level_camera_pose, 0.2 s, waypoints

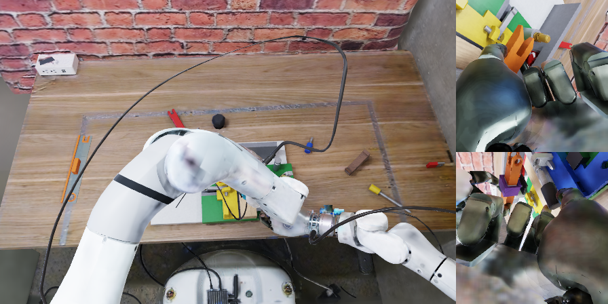R 131 1021 382, -24 85 47, 97 26 3, 17, tips 43 -147 237, 44 -173 238, 32 -140 150, 53 -143 142, 67 -149 120. L 18 989 465, -38 93 0, -10 -5 99, 26, tips -6 149 237, -7 190 237, 4 149 142, 22 154 132, 41 162 118. Camera 1123, 0 88 48, 100 0 0
R533755345476585547597526503017t500500500i500500500m500500500r500500500l500500500 L504747366462593500490495599026t500500500i500500500m500500500r500500500l500500500

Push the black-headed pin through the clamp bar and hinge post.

R531755347474584547596527505000 L504749366460591500490495599000i500499500
